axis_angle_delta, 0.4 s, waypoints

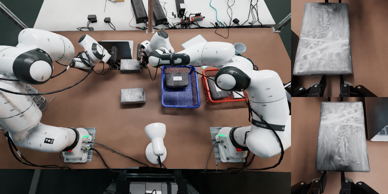R 562 79 47, 0 40 -92, 100 0 0, 31. L 562 275 36, 0 -44 -90, -100 0 0, 30. Camera -11 34 933, 32 2 -95, 0 -100 -2

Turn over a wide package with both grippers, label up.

right position: -0.1 0.2 -0.2; rotation: 0.98 0.06 -0.21 0.5; gripper: 3.0
left position: 0.3 -0.7 -0.1; rotation: -0.98 0.03 0.22 0.1; gripper: 3.0
